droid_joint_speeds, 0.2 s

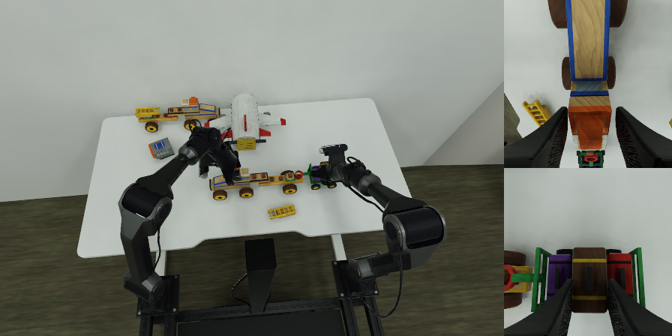R joints 7 86 -41 -8 20 13, 337 -271 109, 51 2 -86, 3 -100 0, 30. L joints -30 112 -90 -17 62 -114, 343 41 133, 1 -34 -94, 100 2 0, 43. Camera -145 19 1007, 50 -3 -87, -7 -100 -1

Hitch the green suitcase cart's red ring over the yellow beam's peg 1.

[0.00, 0.00, 0.01, -0.01, -0.01, 0.01, 1.00, 0.00, 0.00, 0.00, 0.00, 0.00, 0.00, 0.56]
